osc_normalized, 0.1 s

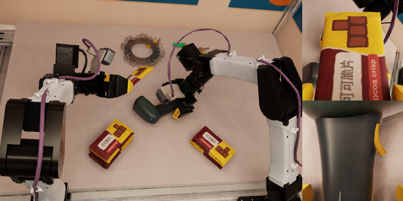R 359 -47 25, -7 44 -89, 90 41 13, 70. L 324 126 185, 24 -92 -31, -65 -38 66, 66. Camera -239 205 887, 58 -18 -80, -10 -98 14

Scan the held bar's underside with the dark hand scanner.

[0.003, -0.027, 0.087, 0.008, 0.004, -0.010, -0.52, 0.000, -0.034, -0.023, 0.051, -0.075, -0.068, 0.48]
